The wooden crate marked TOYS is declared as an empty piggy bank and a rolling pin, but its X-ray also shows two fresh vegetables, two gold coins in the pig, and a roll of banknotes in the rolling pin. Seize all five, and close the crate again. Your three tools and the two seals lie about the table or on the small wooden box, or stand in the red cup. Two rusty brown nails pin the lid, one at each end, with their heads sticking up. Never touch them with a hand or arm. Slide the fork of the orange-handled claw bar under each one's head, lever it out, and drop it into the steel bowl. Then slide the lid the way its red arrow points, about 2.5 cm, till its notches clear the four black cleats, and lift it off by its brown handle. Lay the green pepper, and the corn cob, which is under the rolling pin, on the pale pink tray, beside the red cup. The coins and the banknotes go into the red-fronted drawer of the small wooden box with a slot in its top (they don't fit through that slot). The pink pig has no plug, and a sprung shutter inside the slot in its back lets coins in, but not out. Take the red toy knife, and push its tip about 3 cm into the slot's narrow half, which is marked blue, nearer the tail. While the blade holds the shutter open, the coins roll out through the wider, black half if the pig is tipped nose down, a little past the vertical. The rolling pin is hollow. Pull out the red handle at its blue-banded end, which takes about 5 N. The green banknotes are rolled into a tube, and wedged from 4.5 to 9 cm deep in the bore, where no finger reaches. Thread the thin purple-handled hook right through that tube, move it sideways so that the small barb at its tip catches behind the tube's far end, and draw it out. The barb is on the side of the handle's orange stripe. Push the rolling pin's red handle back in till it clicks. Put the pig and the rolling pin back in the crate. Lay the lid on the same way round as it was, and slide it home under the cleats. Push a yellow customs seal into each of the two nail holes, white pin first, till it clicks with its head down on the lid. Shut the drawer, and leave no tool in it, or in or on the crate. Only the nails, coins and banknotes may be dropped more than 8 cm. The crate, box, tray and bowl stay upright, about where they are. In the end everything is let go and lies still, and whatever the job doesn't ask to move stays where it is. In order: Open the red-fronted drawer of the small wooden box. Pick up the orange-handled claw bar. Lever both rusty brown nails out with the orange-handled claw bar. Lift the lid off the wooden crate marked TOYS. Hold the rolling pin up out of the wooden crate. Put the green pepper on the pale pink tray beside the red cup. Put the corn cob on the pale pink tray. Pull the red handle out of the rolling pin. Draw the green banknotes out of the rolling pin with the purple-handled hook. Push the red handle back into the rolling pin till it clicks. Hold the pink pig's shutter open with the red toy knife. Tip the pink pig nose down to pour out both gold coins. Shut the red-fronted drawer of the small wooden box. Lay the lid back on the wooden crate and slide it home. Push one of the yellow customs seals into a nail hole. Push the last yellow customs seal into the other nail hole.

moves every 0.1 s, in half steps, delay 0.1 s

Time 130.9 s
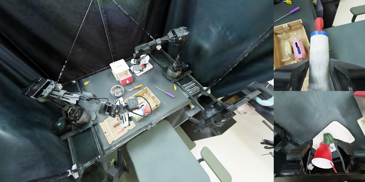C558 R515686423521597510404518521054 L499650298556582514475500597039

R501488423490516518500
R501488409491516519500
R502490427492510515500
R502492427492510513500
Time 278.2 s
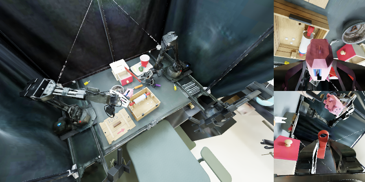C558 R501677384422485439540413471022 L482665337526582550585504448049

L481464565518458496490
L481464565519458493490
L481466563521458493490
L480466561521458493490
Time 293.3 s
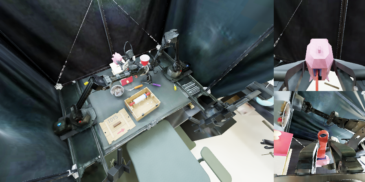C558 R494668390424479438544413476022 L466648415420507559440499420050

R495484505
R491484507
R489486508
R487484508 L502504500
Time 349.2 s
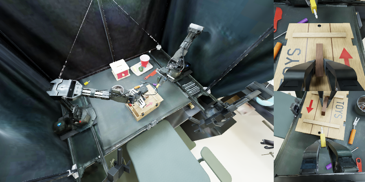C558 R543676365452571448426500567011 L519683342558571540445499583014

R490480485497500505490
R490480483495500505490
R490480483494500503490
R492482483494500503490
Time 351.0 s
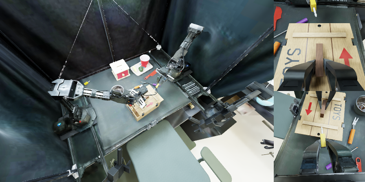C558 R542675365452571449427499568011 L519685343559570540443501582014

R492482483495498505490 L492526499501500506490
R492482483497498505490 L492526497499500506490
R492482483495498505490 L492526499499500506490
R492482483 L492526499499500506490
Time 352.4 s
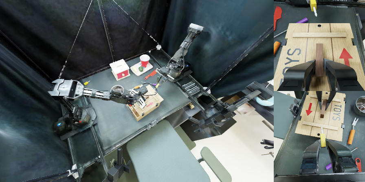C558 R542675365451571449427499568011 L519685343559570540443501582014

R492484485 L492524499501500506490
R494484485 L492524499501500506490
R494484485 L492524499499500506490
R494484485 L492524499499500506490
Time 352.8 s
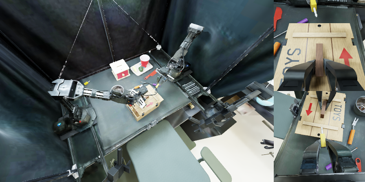C558 R542675365451571449427499568011 L519685343559570540443501582014

R494484485 L492524497499500506490
R494484485 L494524497499500506490
R494484485 L490524499501500506490
R494484485 L488522502501502506490
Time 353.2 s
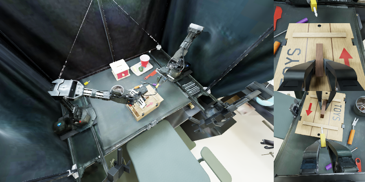C558 R542675365451571449427499568011 L519685343559570540443501582014

R494484485 L488522502501502506490
R494484485 L488520504
R494484485 L488524504499500508490
R494484485 L490528501501500510490
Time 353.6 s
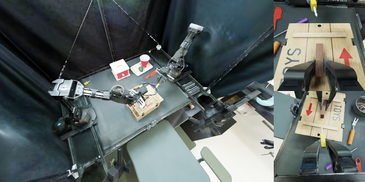C558 R542675365451571449427499568011 L519685343560570540444501583014

R494486487 L492528501501500510490
R494486487 L494530501501500510490
R494486487 L496530499499500508490
R494486487 L495532497499500506490
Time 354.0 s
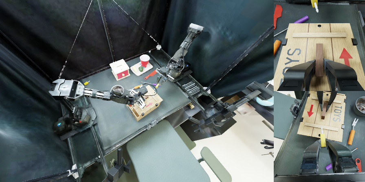C558 R542675365451570448427499568011 L518687343557571540443499582014

R494486487 L494530497
R494486487 L494530497501502506490
R494486487 L494526497501502506490
R494486487 L492526497499500506490
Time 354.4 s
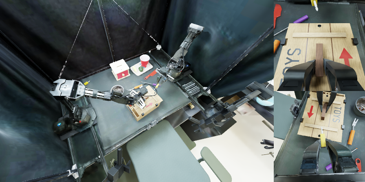C558 R542675364451570448427499568011 L519688343558571540444499583014

R494486487 L489528495499500506490
R494486487 L492526497499500506490
R497490490 L492526497499500508490
R497492492 L490526497499500508490
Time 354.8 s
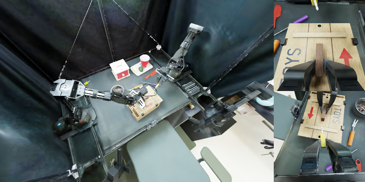C558 R542674364451570448427499568011 L519688343558571540444499583014

R497492492 L500500500500500500490
R497492492
R497492492
R497492492
R497494492 L495504497
R497492492 L493506495
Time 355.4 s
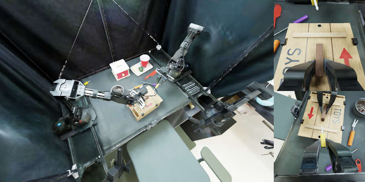C558 R542674364451570448427499568011 L519688343558571540444499583014

R497490492 L491506495
R497492492 L489504493500498502490
R497492492 L487506494
R497494492 L487508496
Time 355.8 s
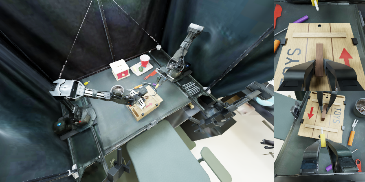C558 R542674364451570448427499568011 L519688343558571541443499582014

R497492492 L490508497
R497494492 L490506497
R497492492 L492506497
R497492492 L492506497
R497492492 L492506499
R497492492 L494506497
R499494494 L492506497
R499496496 L492506497
R499494494 L492508497
R499494494 L492508499
R499494494 L492508499
R499494494 L492508497
R499494494 L492508497
R499494494 L494506497
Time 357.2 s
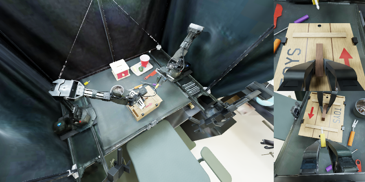C558 R541674363451569447427499568011 L518688343558571541443499582014

R499494496 L494506499
R501498496 L496504499
R499496496 L496506499
R499496496 L496506499
R501496496 L496504499
R499496496 L496506499
L498506498
R501498496 L498506498
R499498496 L496506501
R499498496 L498506498
R501496496 L496506501
R501498496 L492508497
R501496496 L487508492
R500498498 L484508490
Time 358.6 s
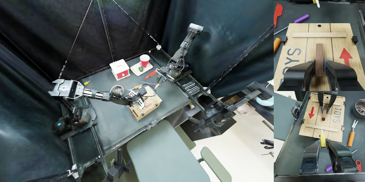C558 R541674363451569447426499568011 L517688342558571541443499582014

R499496496 L484506488
R501498496 L486506490
L486508490
R500498498 L484506490
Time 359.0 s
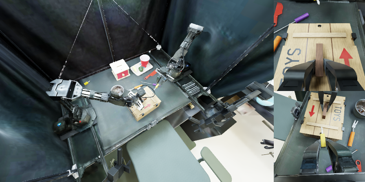C558 R541674363451569447427499568011 L515688341558571541443499582014

R499496496 L489506491
R500498498 L491508495
L494506499
L496506499
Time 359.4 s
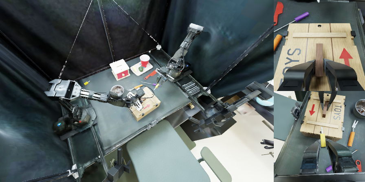C558 R541673363451569447426499568011 L514688340558571541443499582014

L498506498
L497506496
L496508499
L497506496
L497506496
L496508499
L496506499
L497506496
L496506499
L496506499
L498506498
L496506499
L496506499
L497506496
L496508499
L496506499
L496506499
L494506499
L497506496
L496508499
L496508499
L496506499
R500498498498512488490 L496508499498500502527
R497498496495524477490 L496506499500500500527
R497500494492530471490 L496506499500500502521
R497500496492530471490 L496508499
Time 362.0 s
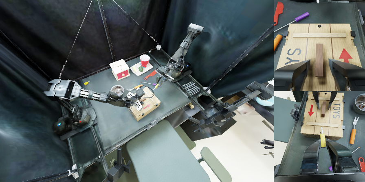C558 R541673363452572450433507574011 L514688340558570541443499582037

R497500496492532471490 L498508498
R495498497492532469490 L498508498
R496500499492532469490 L502476500
R494498501492534469490 L504448499500500500500
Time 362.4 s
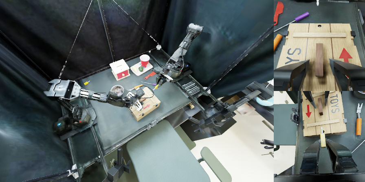C558 R541673361457578454451522584011 L513687339558571541443499582040

R494500503495522480490 L506450501
R494498501495520480490 L487454508498500502500
R494498501495526477490 L467452521499500508500
R494498503495522480490 L469460523499498508500
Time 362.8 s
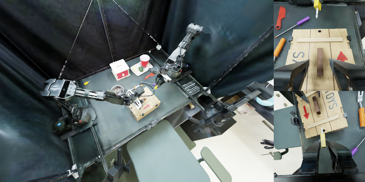C558 R540673361462582457468532589011 L512679340557571540444498583040

R496498503496518484490 L456482528497496505500
R494496503496520484490 L441502528495498505500
R494496503496522482490 L424512535495496507500
R497498505496516486490 L439516529495496507500
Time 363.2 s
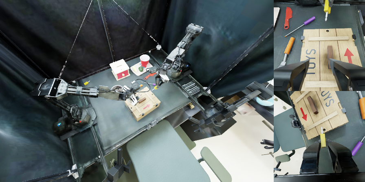C558 R539673360467585459482537591011 L503674344555573540444497583040

R496498503496516484490 L439514529495498505500
R496496501496520482490 L433516528493498505500
R494496503495522480490 L424514533493496505500
R496496503496516488490 L445514526495496505500
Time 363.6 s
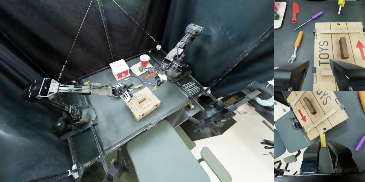C558 R539673360471587460496541591011 L492674349554575539443498582040

R497496505496516486490 L445516524493498505500
R496496503496518484490 L435516527493498505500
R494498503495522480490 L424516535493496505500
R496498503496516486490 L447516526493496505500
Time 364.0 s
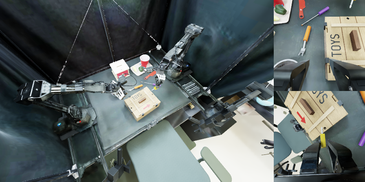C558 R539673359475589461509543590011 L481674353552577537443499582040

R497496505496516486490 L447516524493496505500
R496494503494518485490 L437518525491496505500
R496496503496522482490 L424518533491494505500
R496496503496516486490 L445518524491494505500
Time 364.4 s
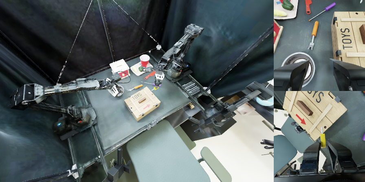C558 R538673359480590460522544587011 L470674358551578536443500582040

R498496502496514486490 L445518522491496505500
R496496503496518484490 L437518523491498505500
R496496503493522481490 L422518531489494506500
R498498502496516486490 L445518522488494504500
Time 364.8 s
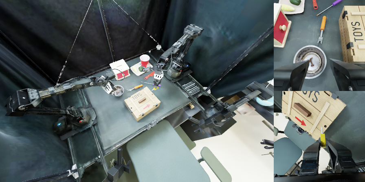C558 R538673358484590460535543583011 L459674363549580535443500582040

R497494505496516486490 L446520520488494504500
R498496502496518484490 L439520523488496504500
R496496503495522480490 L424518531487494506500
R496496503496516486490 L446516522488494504500
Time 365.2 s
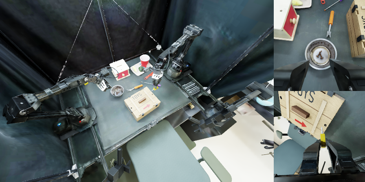C558 R538672358489590459547541578011 L448674368547582533442501581040

R498494502496514486490 L450514521488496502500
R498496502494518485490 L445512526490498501500
R496494503493522481490 L429510538488494502500
R496494503496516486490 L450508531490494501500
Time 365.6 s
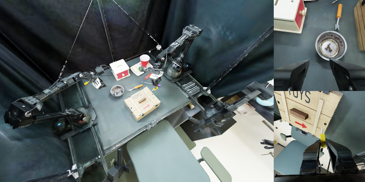C558 R537672357493590457559538571011 L437675372545584531441502581040

R498494502496516486490 L452508529490496499500
R500494500496518482490 L446508530490498501500
R498494502493520481490 L428510536488494502500
R499494504496514486490 L450508529490496499500
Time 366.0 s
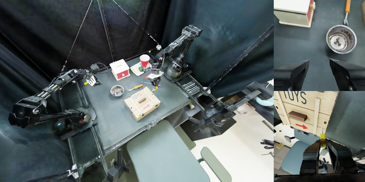C558 R537672357497589455569534564011 L426675377543586529440503580040

R498496502496516486490 L449512527492496497500
R498494500494518483490 L444514532494498497500
R496494503493522481490 L429516538493494495500
R499496504496516486490 L452514529493494495500
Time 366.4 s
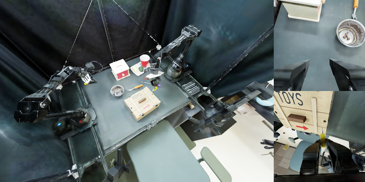C558 R537672356501588453578529556011 L416676381541587528439503579040

R500494502496514486490 L453520527499494492500
R500494500496518482490 L448528530505496489500
R498494500493522481490 L430534534506490487500
R498494502496516486490 L453528525500490488500
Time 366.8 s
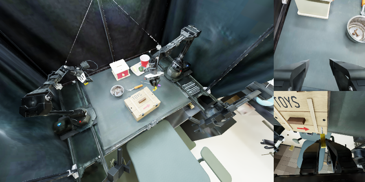C558 R536672356505587451586522546011 L405677386543585532438502578040

R498492502496514486490 L457534522502492486500
R500492502494518483490 L451540527508494483500
R498494502493522481490 L435546529511488480500
R500496502496516486490 L452538521506488483500
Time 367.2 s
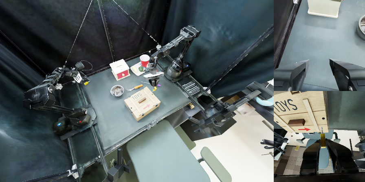C558 R536671355507585447592515537011 L396681391546580538436500577040

R500498502496514486490 L455536523508490483500
R502498502496516482490 L449538527512492482500
R500498502493520481490 L436540531514488482500
R503498504496514484490 L451530527510490484500
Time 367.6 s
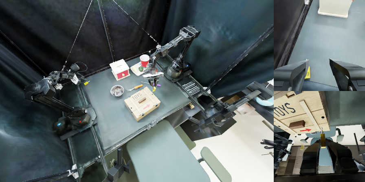C558 R535671355509583445596508528011 L386686395549573547433498574040

R505508503496512488490 L461532524508492485500
R507514505498510488490 L469538521506494487500
R507518507498508488490 L468540519506492487500
R507516507499508490490 L474530516505494489500
